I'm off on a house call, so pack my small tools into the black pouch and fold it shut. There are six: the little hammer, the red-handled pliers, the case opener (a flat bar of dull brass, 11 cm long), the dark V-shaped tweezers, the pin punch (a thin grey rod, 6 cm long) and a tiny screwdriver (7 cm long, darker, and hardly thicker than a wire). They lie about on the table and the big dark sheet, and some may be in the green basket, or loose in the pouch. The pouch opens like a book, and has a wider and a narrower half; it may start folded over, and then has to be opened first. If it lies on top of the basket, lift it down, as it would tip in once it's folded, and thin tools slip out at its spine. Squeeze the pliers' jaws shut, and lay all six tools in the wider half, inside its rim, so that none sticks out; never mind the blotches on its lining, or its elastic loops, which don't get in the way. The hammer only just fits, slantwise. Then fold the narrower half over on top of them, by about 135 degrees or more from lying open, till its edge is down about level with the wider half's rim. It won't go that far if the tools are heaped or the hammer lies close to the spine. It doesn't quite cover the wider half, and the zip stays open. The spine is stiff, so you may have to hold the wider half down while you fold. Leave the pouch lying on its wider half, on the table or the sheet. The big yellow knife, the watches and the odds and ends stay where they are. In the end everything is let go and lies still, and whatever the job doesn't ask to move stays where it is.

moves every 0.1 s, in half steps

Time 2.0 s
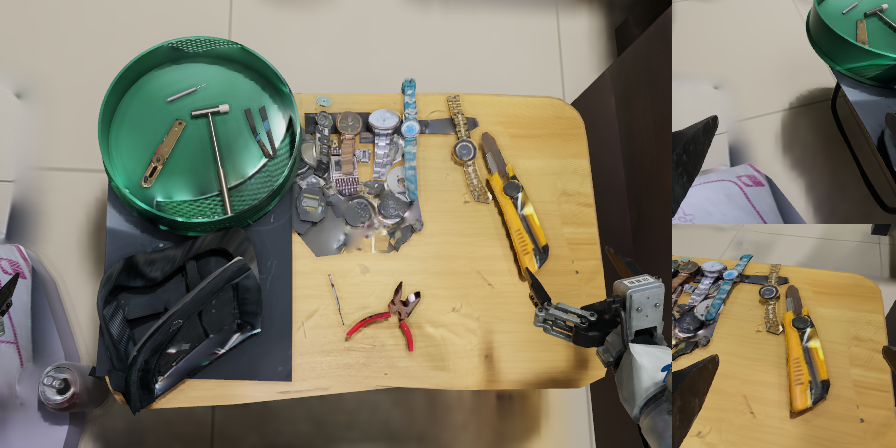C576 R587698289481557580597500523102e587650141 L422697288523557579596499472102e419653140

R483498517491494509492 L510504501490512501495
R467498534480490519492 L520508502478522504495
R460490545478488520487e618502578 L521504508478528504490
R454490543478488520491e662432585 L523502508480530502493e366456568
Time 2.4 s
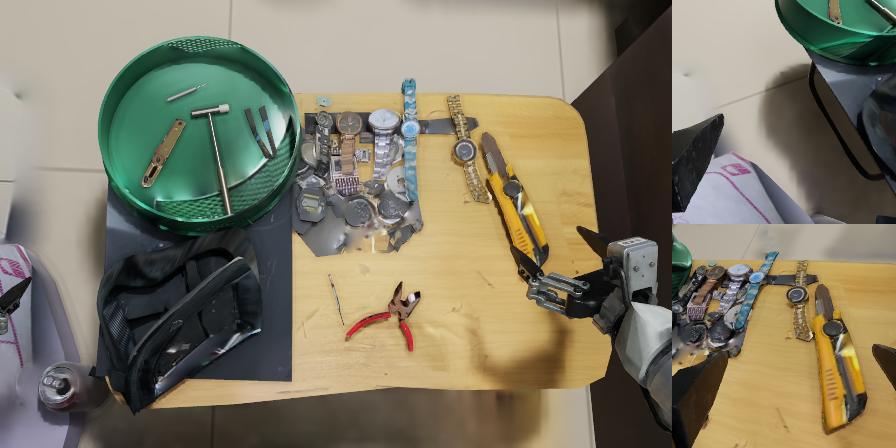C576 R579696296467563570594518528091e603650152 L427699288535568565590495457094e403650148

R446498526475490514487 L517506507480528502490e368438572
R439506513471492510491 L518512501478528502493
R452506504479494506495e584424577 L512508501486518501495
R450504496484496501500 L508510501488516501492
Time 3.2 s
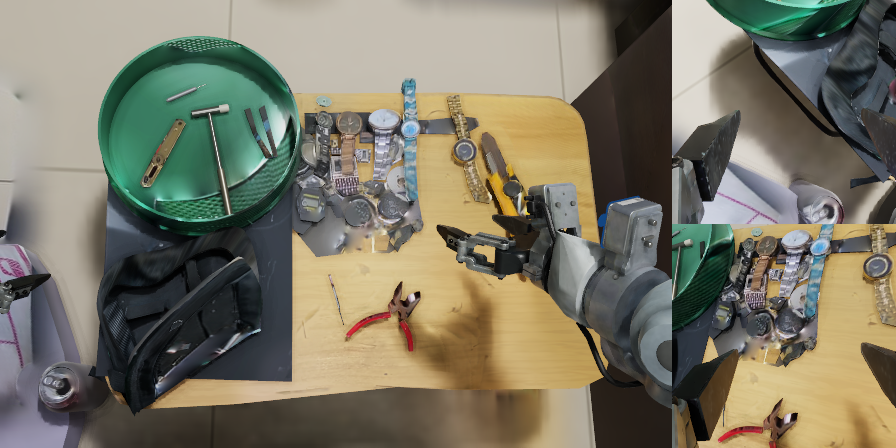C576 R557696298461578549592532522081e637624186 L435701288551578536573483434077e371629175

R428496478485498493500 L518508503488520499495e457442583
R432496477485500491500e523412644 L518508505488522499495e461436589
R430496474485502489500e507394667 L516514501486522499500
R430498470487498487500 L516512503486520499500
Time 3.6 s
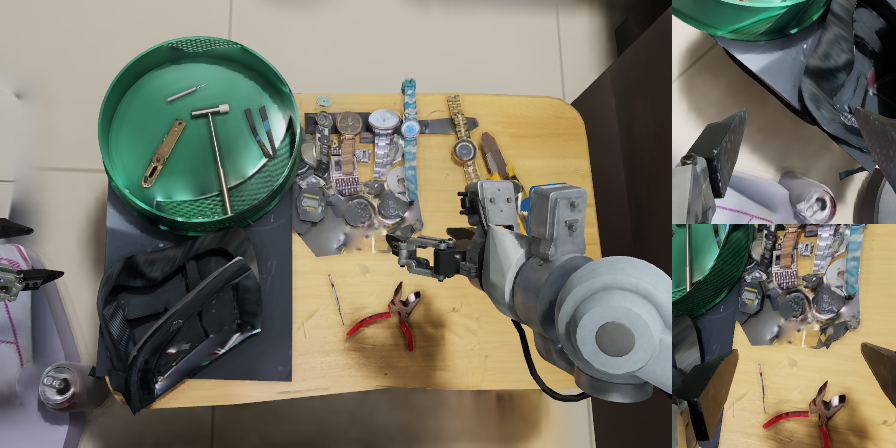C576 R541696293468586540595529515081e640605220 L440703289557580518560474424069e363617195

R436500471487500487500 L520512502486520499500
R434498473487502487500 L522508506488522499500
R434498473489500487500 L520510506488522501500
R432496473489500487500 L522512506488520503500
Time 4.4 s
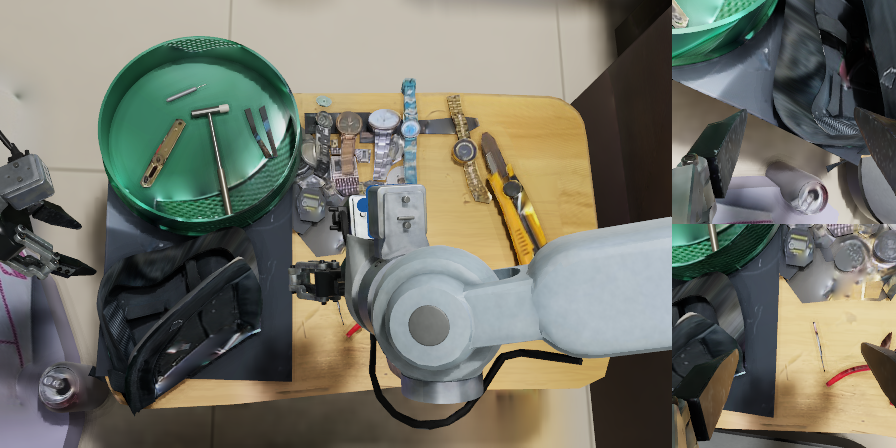C576 R519695283484595526599514508081e613586271 L450707290556582489538462416069e365601232

L530518502487518511500
L532514505489518511500
L520516502493512511500
Re512536499 L516516497495508510500e533468559
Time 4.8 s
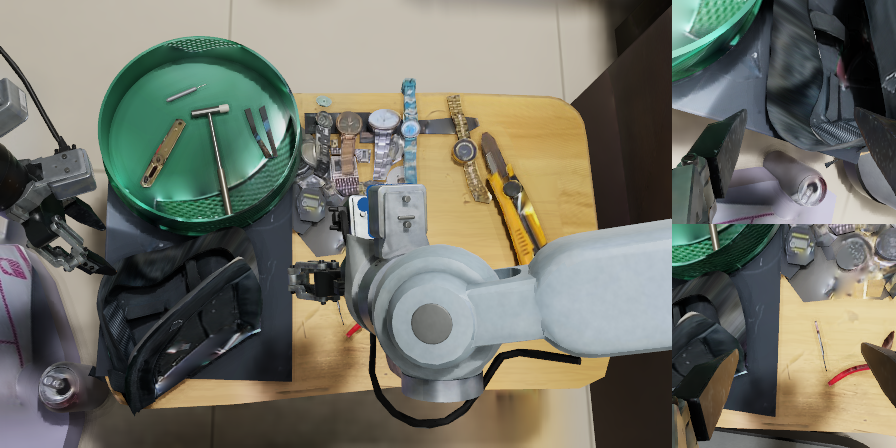C576 R519695283484595526599515508081e614589271 L456710290548585477532459414069e371597249

Re514544499 L514514497497506508500e534464551
R496502498 L504512498497504510500
L504510500497504508500
L506510500498504506500
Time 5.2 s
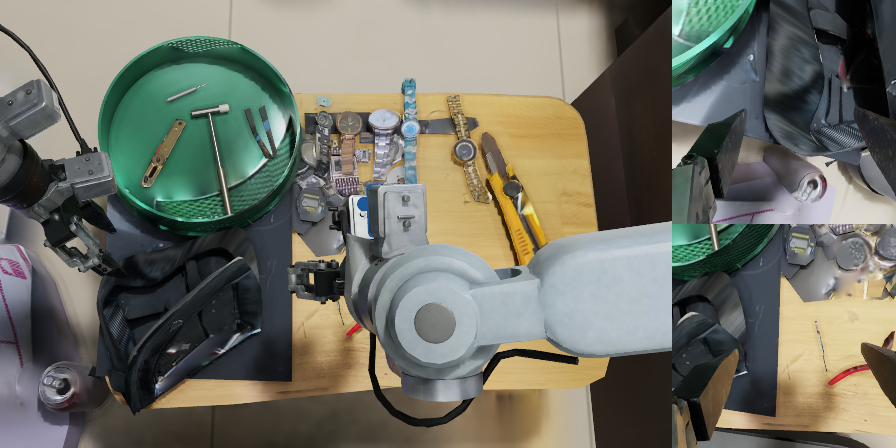C576 R519695283483595526599515508081e616593271 L458712290543587474531459414069e376592256

Re510536499 L508510499498504506500e531472537
Re510540497 L510510499498504506500e539464539
L500506502
L498502502
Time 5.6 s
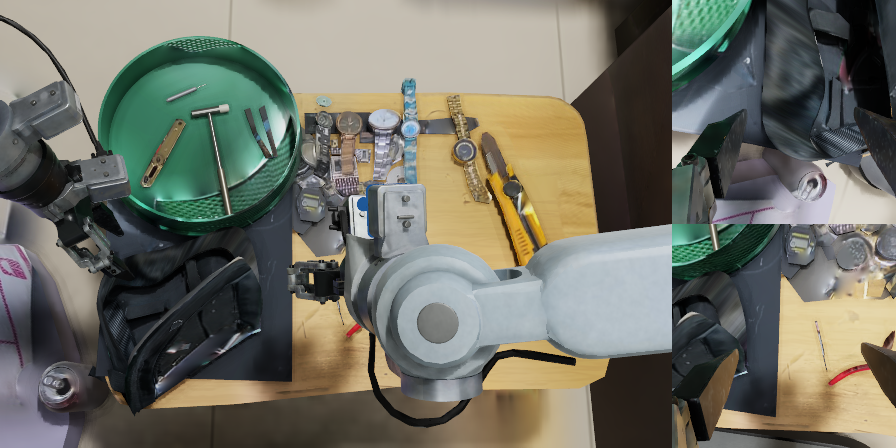C576 R518695283483595526599515508081e617597271 L460714289539588472530459414069e382588262

Le506490502
Le506490502
hold
hold
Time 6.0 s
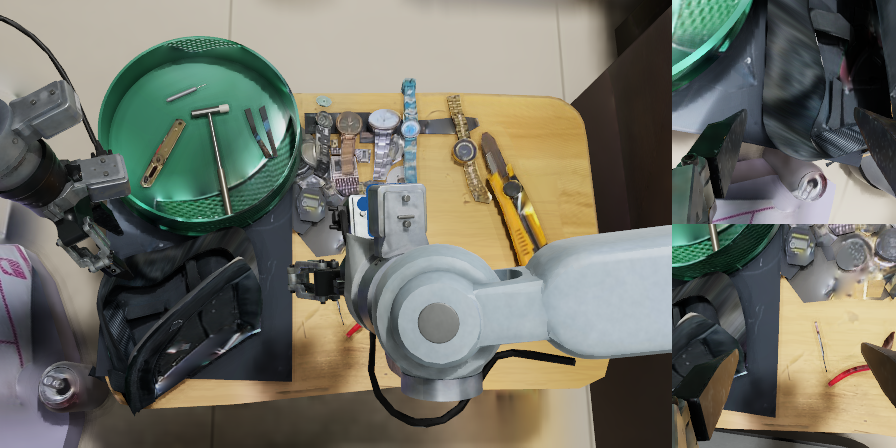C576 R519695283484595526599515508081e617598270 L460714289539588472530459414069e383587263

hold
hold
hold
L506518494
L513530491
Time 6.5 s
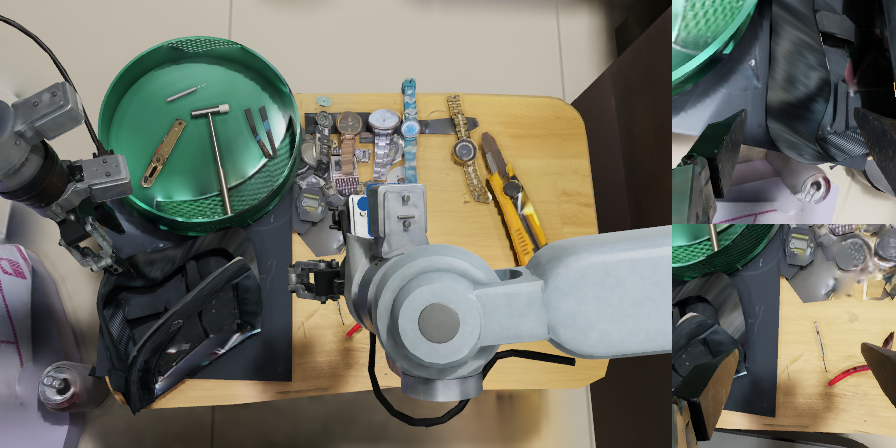C576 R519695283484595526599515508081e617598270 L460716289539588473531460414069e383587264

L515532485
L511518491e524490524
L509516493e526484524
L502518496
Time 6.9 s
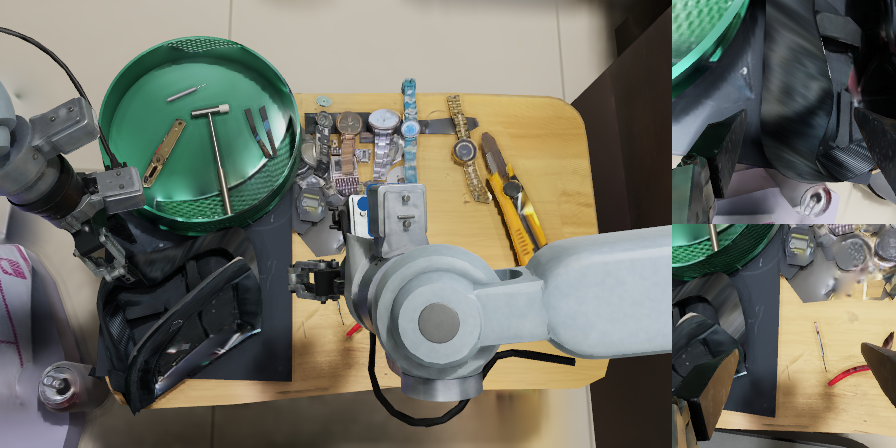C576 R519695283484595526599515508081e617598270 L463720288539588472530459414069e387587268

L502516494
L505514492
L506514494e517494515
L506512494e521492518
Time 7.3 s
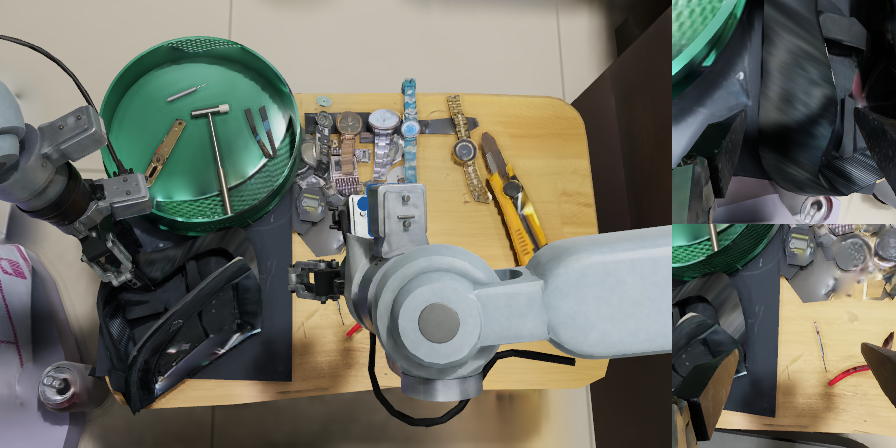C576 R519695283484595526599515508081e617598270 L464722287539588472530459414069e389587270

L500514494
L502510498
L502506496
hold
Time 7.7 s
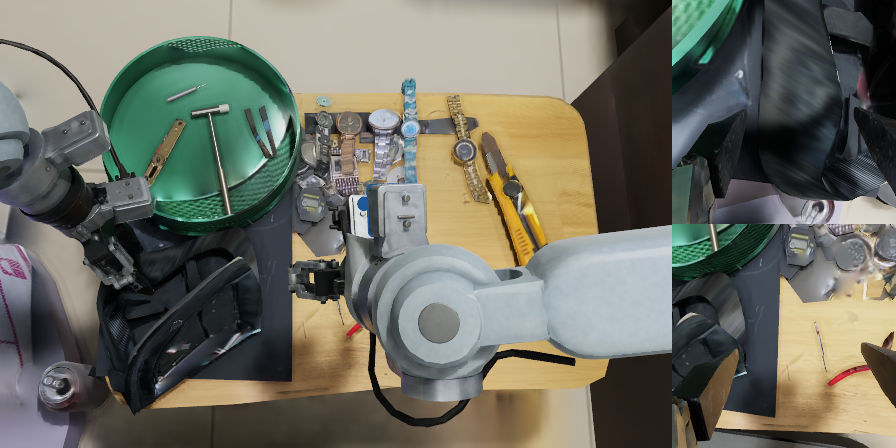C576 R519695283484595526599515508081e617598270 L464724286539588472531459414069e390587271

L502502500500502500460
L502502498500502500460
L502500498500500500460
L500500498500500500460
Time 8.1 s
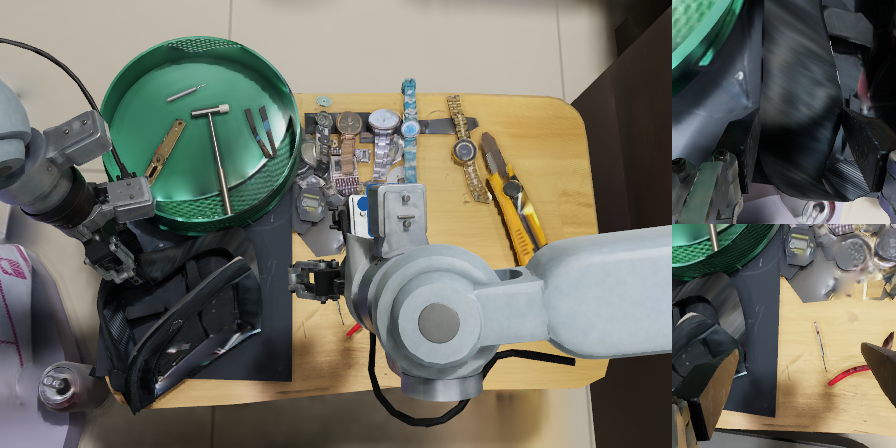C576 R519695283484595526599515508081e617598270 L464724286539588472530460414050e390587271

L500500500500500500460
L500500500500500500460
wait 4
L499490488500496500490
L498478476500492500490
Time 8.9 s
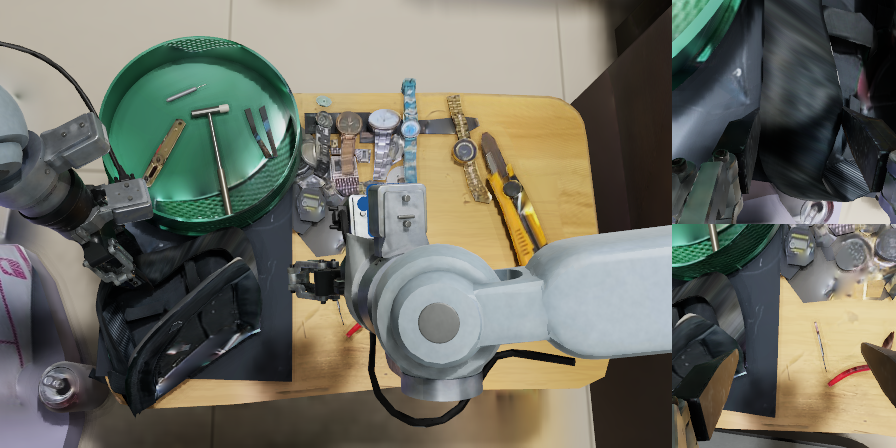C576 R519695283484595526599515508081e617598270 L464723285539588473532460414050e388587269

L487480463498480500490
L477486460500468498490
Re502518500 L471492456500464498490e446490423
Re504520500 L477492456498462498490e454490424
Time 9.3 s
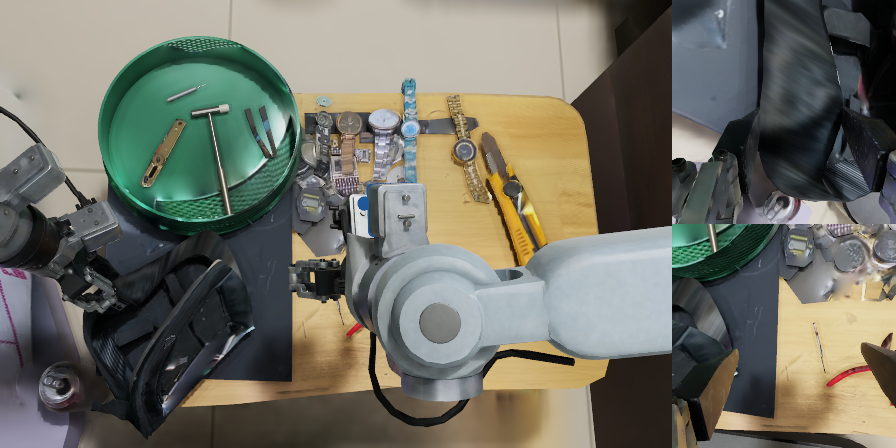C576 R519695283484595526599515508081e617599271 L459721278544588483551460424050e378586256

R468500493 L479494464498464500490
R440500493 L481496466498464500490
R452500494 L494494479500478498490
R454502496 L495494484500478498490e485494461
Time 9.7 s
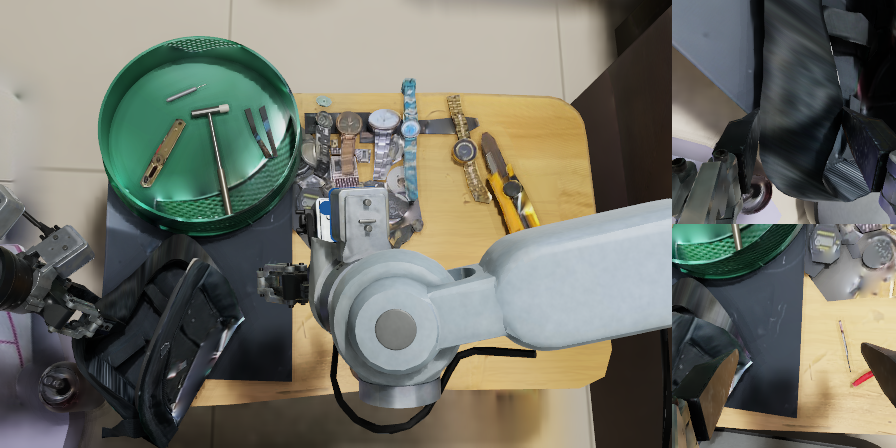C576 R510695282484595526599515508081e608601279 L455721273546588493567460437050e370588241

R440502493 L491494491500468498490e482496450
R452500494e449530538 L493496487498478498490
R452500496e449532534 L497496490500478498490
R437502491 L493496493502468500490
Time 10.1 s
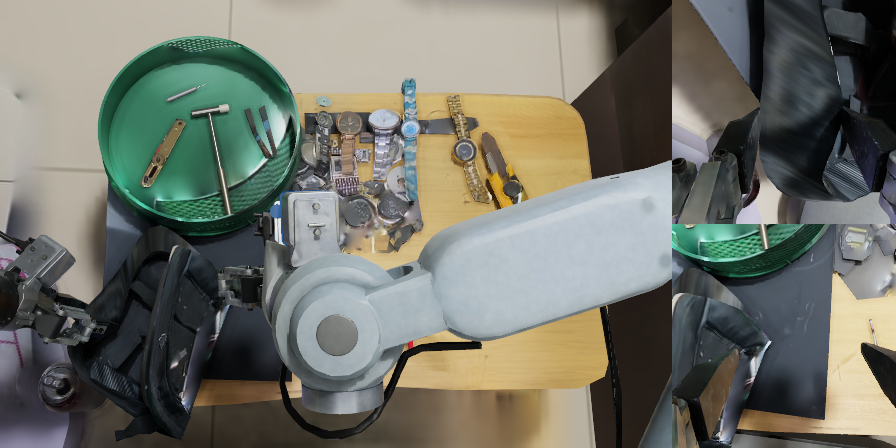C576 R499695281484595527599514508081e596604288 L452721272547588503578460452050e367588233

R450500492 L501496490500478498490e494494473
R452502494 L505494488500480498490e499488484
R440504493 L497498488500472500490
R450504494 L501498484498478498490
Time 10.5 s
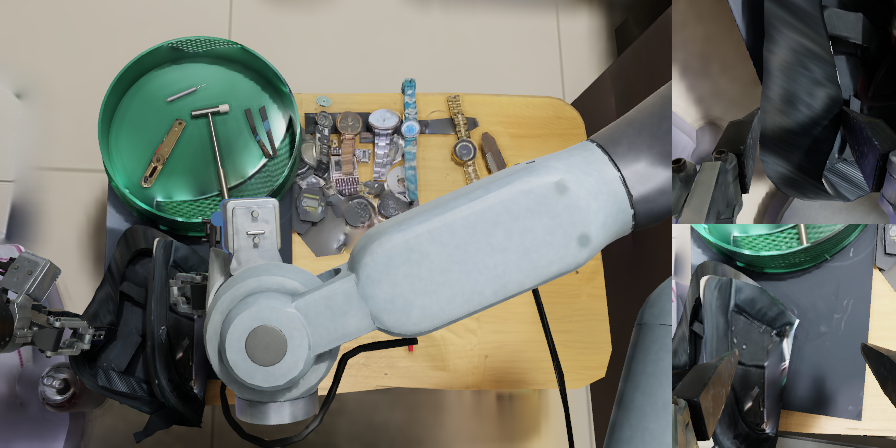C576 R489696280484595527599515508081e582605294 L451721270546588511585460467050e366587227

R460506497 L505500488500480498490
R460508495 L502500494500476500490
R460508493 L505500486498478498490
R476504496e477524506 L506498494500488498490
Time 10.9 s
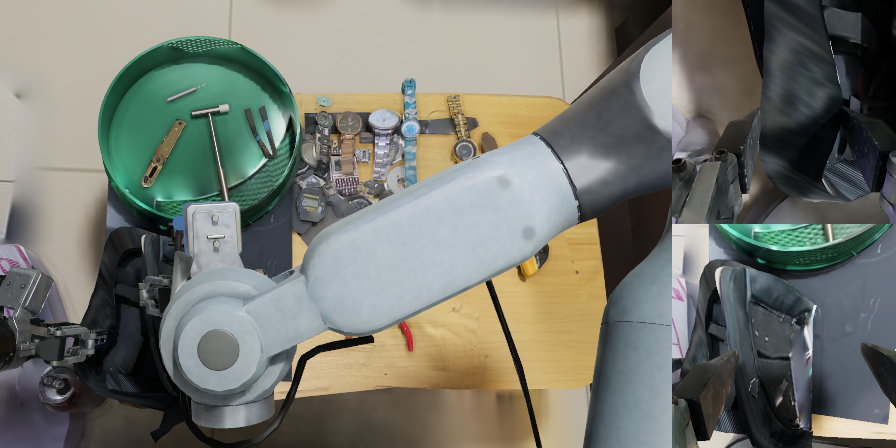C576 R482697280484595527599515508081e574607296 L451722269544588518589460479050e366586225

R480504496e482524505 L504504496500494500490
R478506496 L504504502
R480506496 L506504500500496498490
R484504497 L504504502
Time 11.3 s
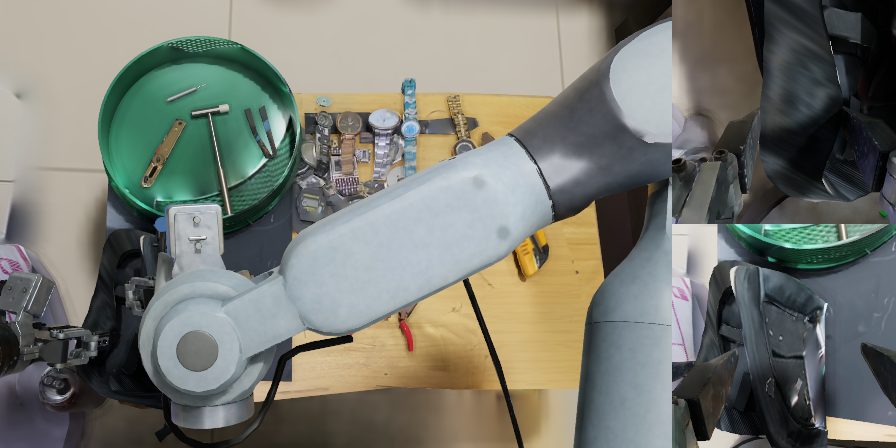C576 R478699279484595527599515508081e570610297 L451723269543588519590460483050e365589224

R484504497 L502504502
R486504497 L500504502500496500490
R488504497 L500504502
R486504497 L504504500
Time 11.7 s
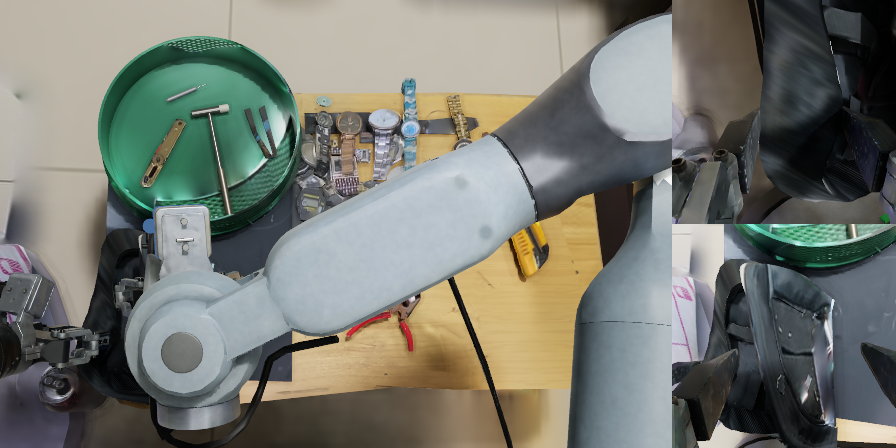C576 R476699279484595527599515508081e568610297 L451724269542588520590460485050e364590223

R490504497 L504502500
R496502498
hold
hold
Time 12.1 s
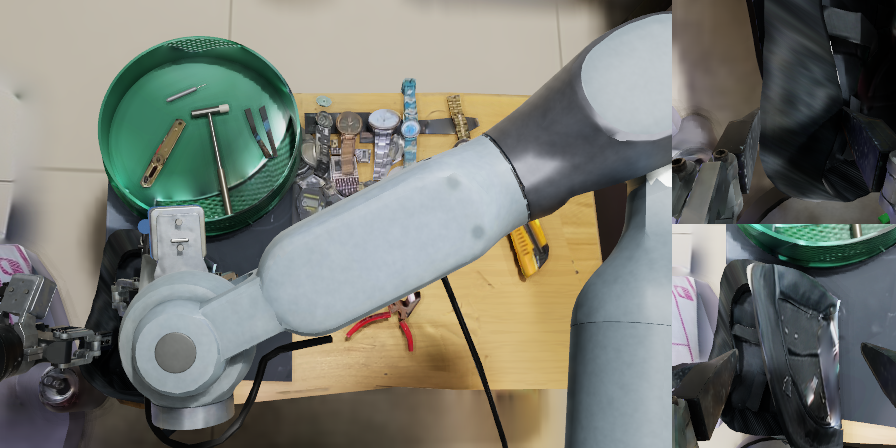C576 R475700279484595526599515508081e567611297 L452724269543588520590460485050e364591223

hold
hold
hold
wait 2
R496522506
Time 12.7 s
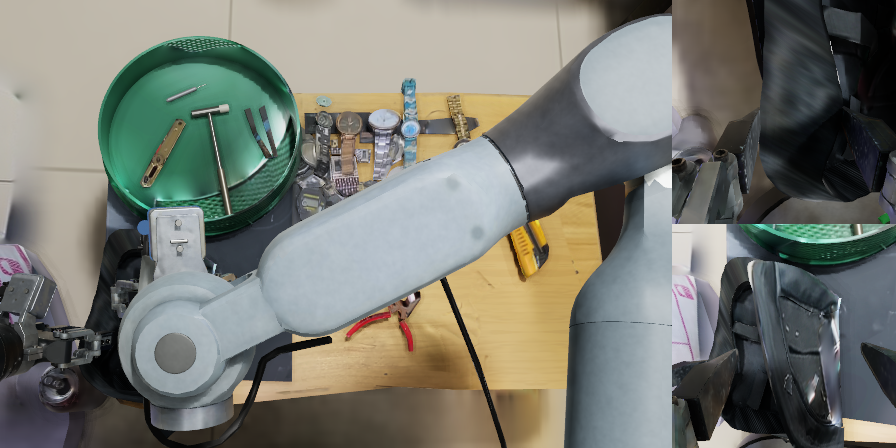C576 R474700279483595526599515508081e566612297 L452724269543588520590460485050e364591223

R493544511
R493558509498502498500
R493558509
R506538506
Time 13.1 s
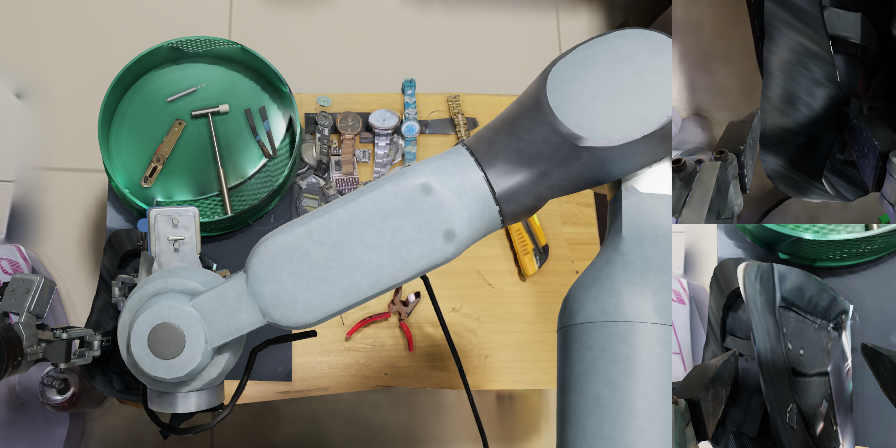C576 R473709282484595526599515507081e565616297 L452724269543588520590460485050e364591223

R520522504
R514508501
R504504494
R512494495
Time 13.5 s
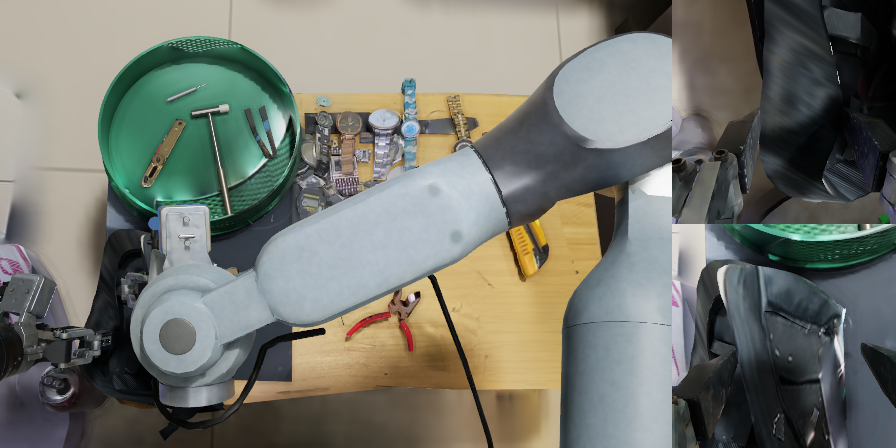C576 R475711282484595526599515507081e568617297 L452724269543588520590460485050e364591223

R524484498
R538476501
R546474502
R552478502
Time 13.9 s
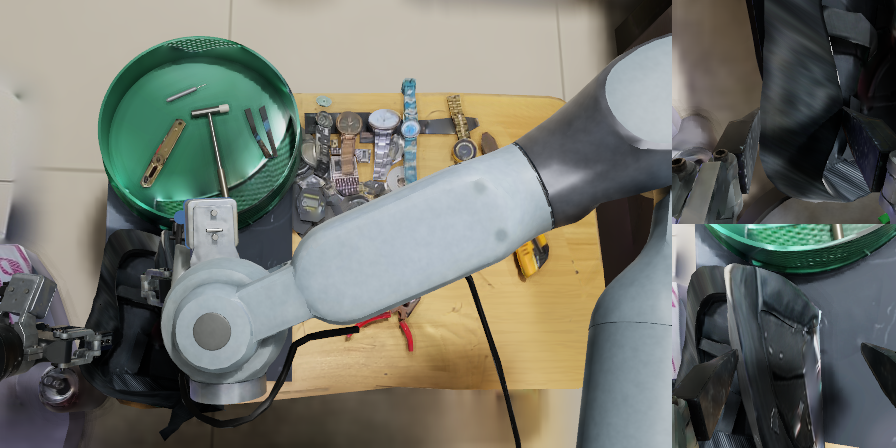C576 R482707283483595526599515507081e575614296 L452724269543588520590459485050e364591223

R554482502
R556488502
R556492502
R556500502
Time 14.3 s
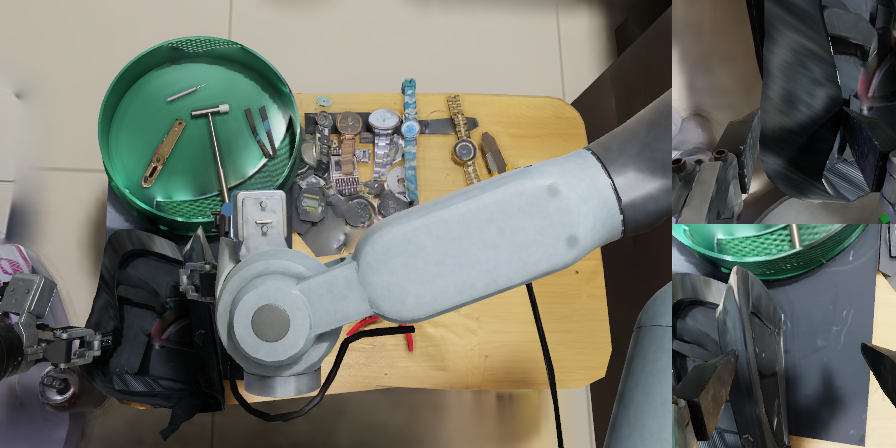C576 R492704284483595526599515507081e587610292 L452724269543588520590460485050e364591223

R556504502
R556510500
R556516500
R554522500
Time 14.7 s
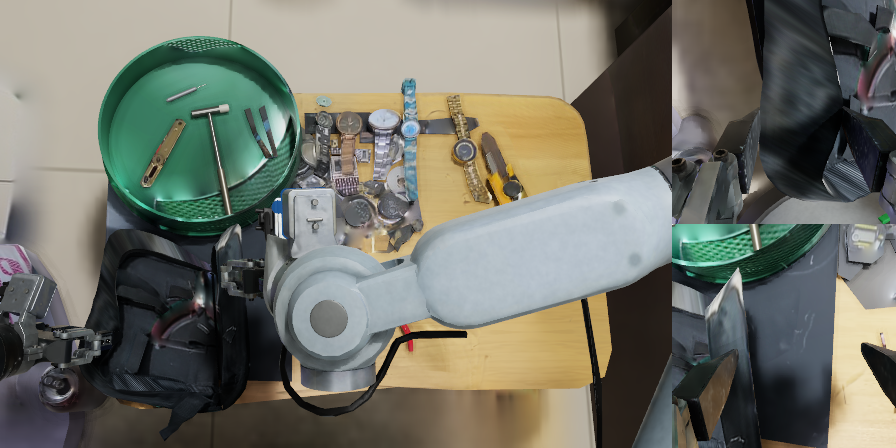C576 R503706285484595527599515507081e599609286 L452724269543588520590460485050e364591223

R552526500
R544528498
R534528497
R527524494
